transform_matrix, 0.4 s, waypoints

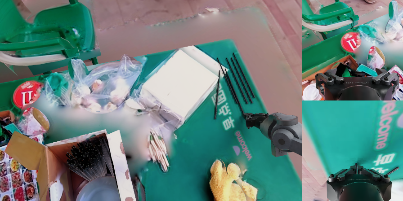R 539 -370 11, 62 -1 -79, 2 100 0, 5. L 666 567 158, 49 -31 -81, -50 -87 3, 102. Camera 163 106 1020, 46 -11 -88, -23 -97 0
right matrix: -0.788 0.019 0.616 0.539 0.013 1.000 -0.014 -0.370 -0.616 -0.003 -0.788 0.011; gripper: 0.005
left matrix: 0.713 -0.500 0.492 0.666 -0.390 -0.866 -0.313 0.567 0.582 0.031 -0.812 0.158; gripper: 0.102

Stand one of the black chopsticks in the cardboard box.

right matrix: -0.786 0.018 0.618 0.533 0.013 1.000 -0.012 -0.340 -0.618 -0.001 -0.786 0.109; gripper: 0.000
